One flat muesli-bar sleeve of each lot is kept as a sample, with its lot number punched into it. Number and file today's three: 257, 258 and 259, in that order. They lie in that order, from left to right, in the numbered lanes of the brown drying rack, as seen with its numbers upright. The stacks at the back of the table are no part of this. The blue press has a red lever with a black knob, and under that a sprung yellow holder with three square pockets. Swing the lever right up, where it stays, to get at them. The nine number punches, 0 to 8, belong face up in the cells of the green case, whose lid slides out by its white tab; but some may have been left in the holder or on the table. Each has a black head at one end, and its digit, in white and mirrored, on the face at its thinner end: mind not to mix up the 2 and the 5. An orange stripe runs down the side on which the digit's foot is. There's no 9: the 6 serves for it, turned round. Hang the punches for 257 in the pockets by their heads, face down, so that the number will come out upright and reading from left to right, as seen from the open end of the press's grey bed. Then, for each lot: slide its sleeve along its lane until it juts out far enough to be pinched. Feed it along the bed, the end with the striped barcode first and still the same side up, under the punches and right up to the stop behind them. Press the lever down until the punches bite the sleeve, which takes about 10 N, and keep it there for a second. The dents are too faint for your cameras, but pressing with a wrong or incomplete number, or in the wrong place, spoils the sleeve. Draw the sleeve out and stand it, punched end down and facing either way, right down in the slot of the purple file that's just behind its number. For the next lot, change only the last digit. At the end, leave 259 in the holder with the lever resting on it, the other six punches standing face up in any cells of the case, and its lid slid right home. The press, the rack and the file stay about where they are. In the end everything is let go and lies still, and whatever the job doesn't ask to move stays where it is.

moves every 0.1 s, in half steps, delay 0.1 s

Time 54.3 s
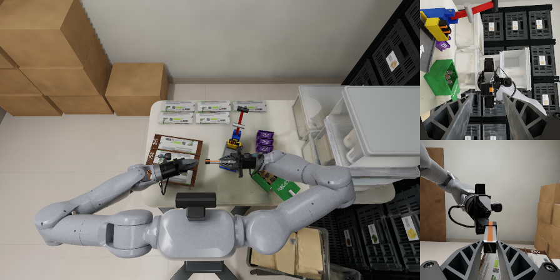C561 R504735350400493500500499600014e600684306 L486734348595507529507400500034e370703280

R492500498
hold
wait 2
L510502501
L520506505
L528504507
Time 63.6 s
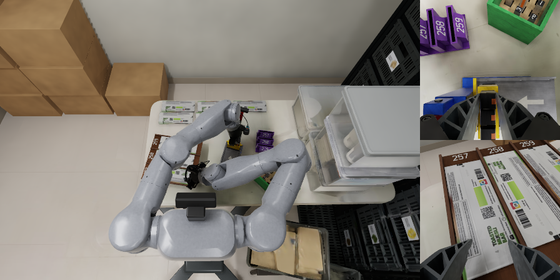C561 R468777350442575532549500587039e573689334 L535767390529595494470503405018e465691339

L500508500
hold
hold
L500502500500500500519
L500502500500500500519
L500502500500500500516
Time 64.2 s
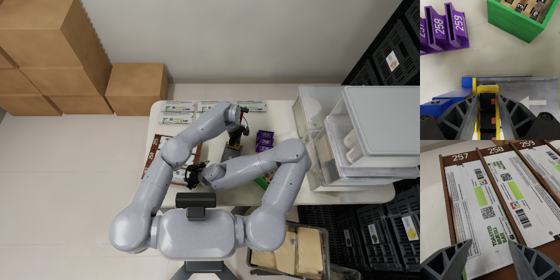C561 R468777350442575532549500587039e573689334 L535768390529595494470503405027e465692338

hold
hold
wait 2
L498472498
L496442496
L452446497504504498500
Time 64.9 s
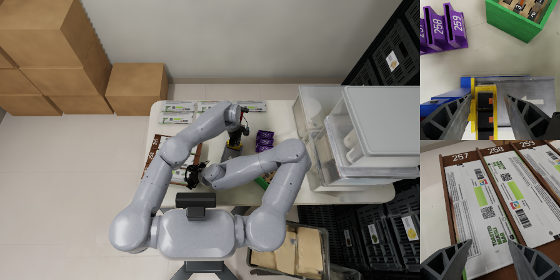C561 R468777350442575532549500587039e573689334 L535766389529596493470502405036e462691339

L409468491508508498500
L377488488506508498500
L379494486506508498500
L379498486510508497500e359500489
L379500484514508497500e361506475
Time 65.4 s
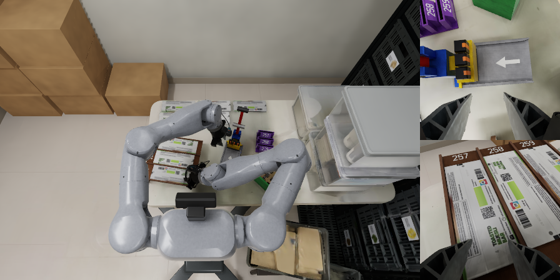C561 R468777350442575532549500587039e573689334 L511761387530595498464509407036e433682342

L385502476514506495500
L380504474516506497500
L381504476518506497500
L380504474520506497500
L380506470524504495500e381520408
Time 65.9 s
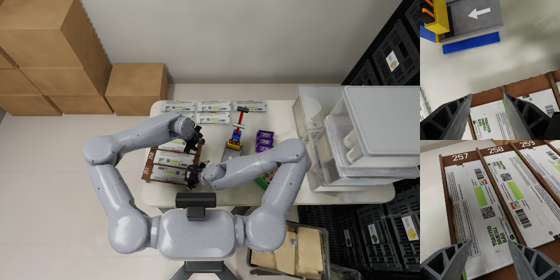C561 R468777350442575532549500587039e573689334 L482763382532594510458524413036e401683330

L382506468526502495500e384528390
L386508462528500493500
L388508462530502492500
L384512456530500492500
L383512454532496490500
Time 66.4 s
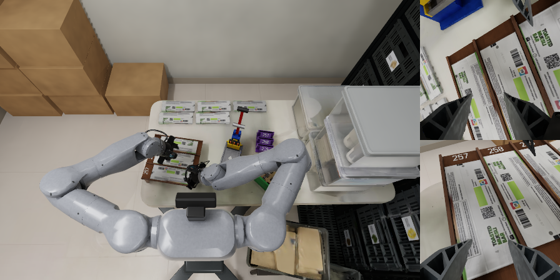C561 R468777350442575532549500587039e573689334 L453764375538586534456549425036e376687301

L387512448533494488500
L387512446535492486500
L387512444535490486500
L383514442533488486500
L385512440533484482500e523458403
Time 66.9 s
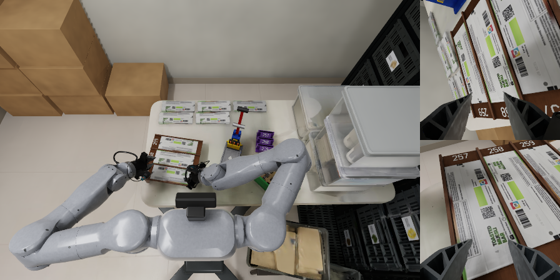C561 R468777350442575532549500587039e573689334 L426765364545565561464576446036e369689261

L383514440533482482500e519452439
L403536443523488489500
L424550456518488491500
L463546478508494496500
L489546491
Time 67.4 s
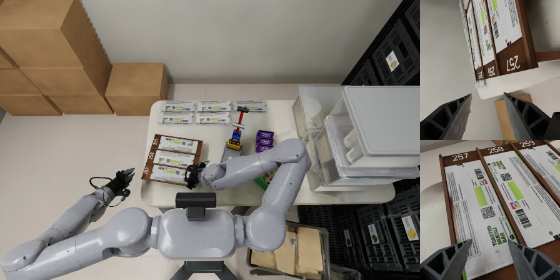C561 R468777350442575532549500587039e573689334 L402772352544541580480591465036e372684250

L502522500
L502508500
hold
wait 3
R498510500502500502500 L500506504510500493500
R496520500 L502516506519500489500
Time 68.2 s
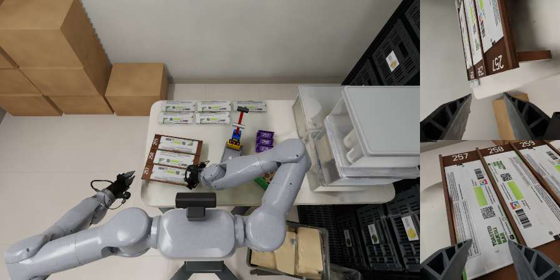C561 R467777350442574533549500587039e573690334 L403775352545539580481592466036e371686255

R500526498 L502528504519500489500
R500520498 L504530504519502487500
R502514498 L504530504519502487500
R500512500 L508534500519502489500
R500508502 L510536497518504491500
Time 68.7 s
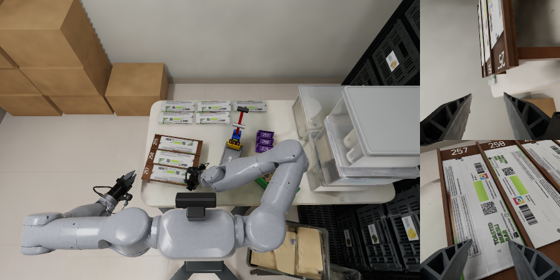C561 R467782349441574533549500587039e572692335 L402778355547515587493599487036e369693274

R500506500 L512538495518506491500
L508526496510504493500
L510518493e504518504
Le497502488
hold
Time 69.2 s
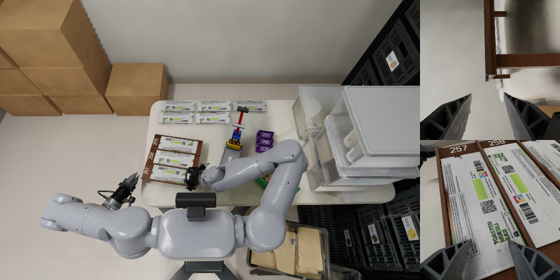C561 R467783350441574533549500587039e571693335 L404783354549503587498600497036e372703289

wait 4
R500504500
R500506500
R500508500
R488508501
R478510503
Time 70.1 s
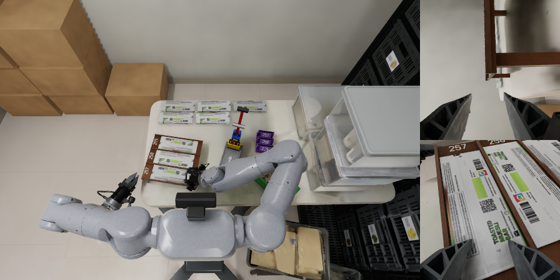C561 R466783350441574533549500587039e569694336 L404783354549503587499600497036e372703289

R460508504
R448508505
R442504503
R446504501
R464502498
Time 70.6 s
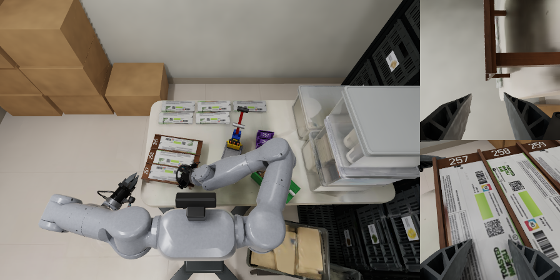C561 R456783353441573534549500587039e561696339 L404783354549503587499600497036e372703289

R470504498
R470504500
R470504500
R476504499
R486504499
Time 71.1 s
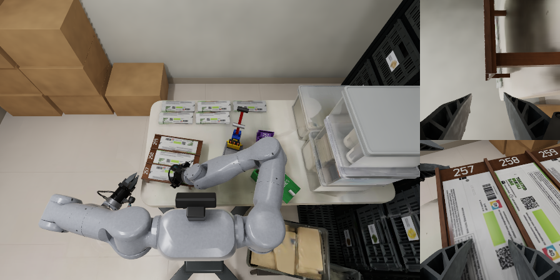C561 R448783353441573533549500587039e554698341 L404783354549503587499600497036e372703289

R490504499
R490504499
R488504499
R490504499
R490504499
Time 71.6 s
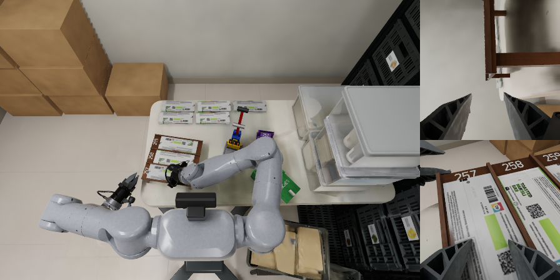C561 R444784354441573533549500587039e551699341 L404783354549503587499600497036e372703289

R490504499
R494504498
R500504496
R502502496
R502502496
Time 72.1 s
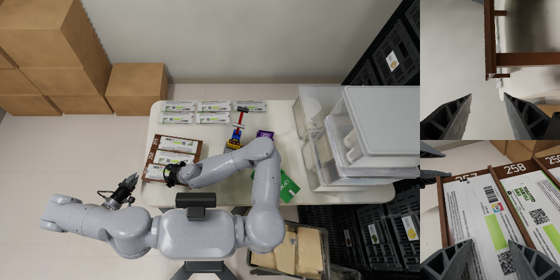C561 R443784354441573533549500587039e550699342 L404783354549503587499600497036e372703289

R500500500
hold
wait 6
R474500503
R446500509
R422502510
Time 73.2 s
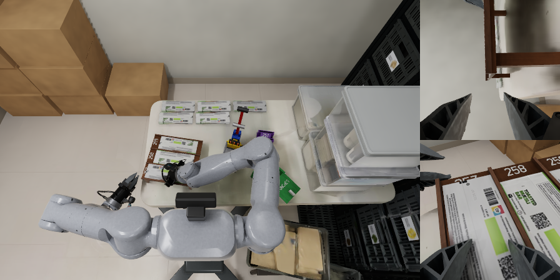C561 R440783355442574533549500587039e547700342 L404783354549503587499600497036e372703289

R412502509
R416500506
R422500504
R454500500
R482500497
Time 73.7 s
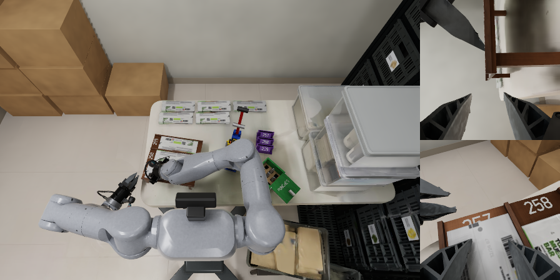C561 R420783358442574533549500587039e531703342 L404783354549503587499600497036e372703289

hold
hold
hold
R510484497502500502461
R522468495502500502461
R560472493500502502475
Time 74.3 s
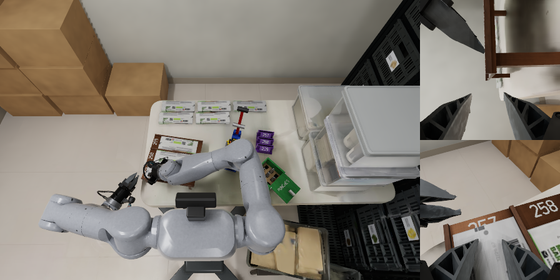C561 R421782357441574533548500587015e532702342 L404783354549503587499600497036e372703289

R594486491
R614498488
R616498488
R614498488
R614498488
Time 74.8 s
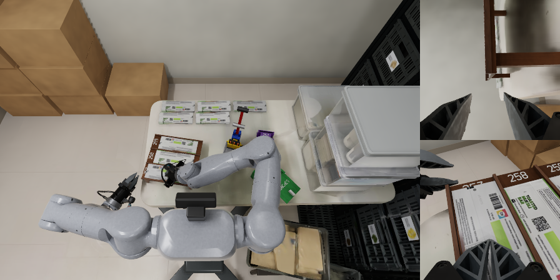C561 R444779352441574533548500588000e552697341 L404783354549503587499600497036e372703289

R613496486
R613496486
R586510491e578498462
R560524497e551512471
R530524496
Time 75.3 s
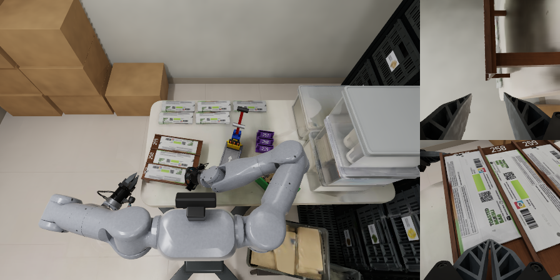C561 R469781349441573533549500587000e573694334 L404783354549503587499600497036e372703289

R512518497
R500510502
R500508500
hold
hold
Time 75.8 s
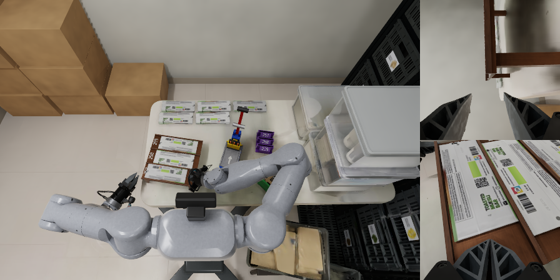C561 R470784349441574533549500587000e574695333 L404783354549503587499600497036e372703289

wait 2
R488502503
R474502503
R456502506
R444502507
R436502507
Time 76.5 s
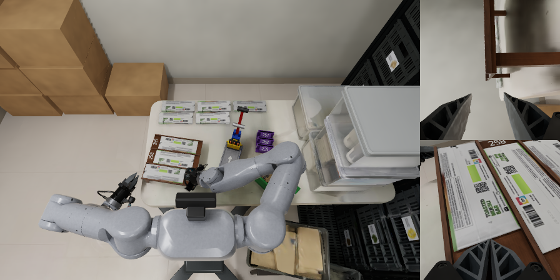C561 R464784350441573534550500587000e570697335 L404783354549503587499600497036e372703289

R436502505
R446500505
R456500502
R476500501
R492500498
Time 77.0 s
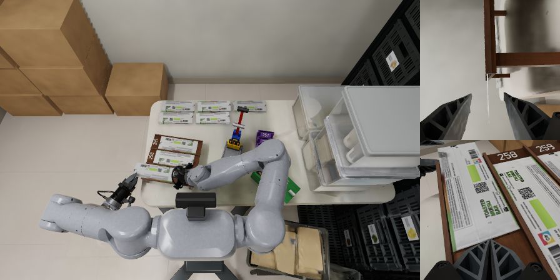C561 R451784352441573533549500587000e559700339 L404783354549503587499600497036e372703289

hold
hold
R522482497498502500536 L500500500500500500464
R544462494498504502536 L500500500500500500464
R566450495489512523526 L500500500500500500478
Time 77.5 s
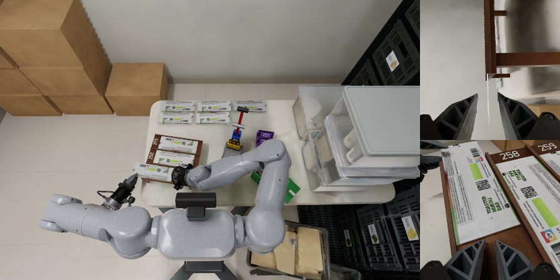C561 R453782350441574533549501587020e562699338 L404783354549503587499600497013e372703289

R578450492480522541507
R592460493476528545500
R590462489476528545500 Le497500484
R590464491476528545500 L500484500e490486470
R590466491476528545500 L496468500
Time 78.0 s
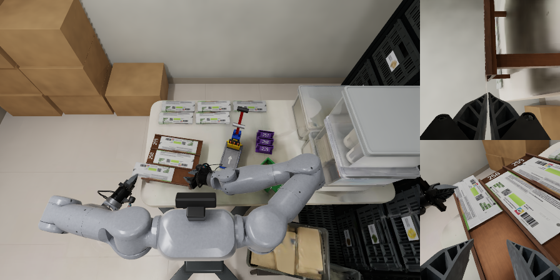C561 R470770347422554533556536575036e588698320 L404783354550504587498600497001e371702287

R590466491476528545500 L520446505504506506500
R590466489474528545500 L543428516513514511500
R588466489474528545500 L564418527519520515500
R588468489476528545500 L578422530523524517500
R578474492480524537500 L586424535525526515500
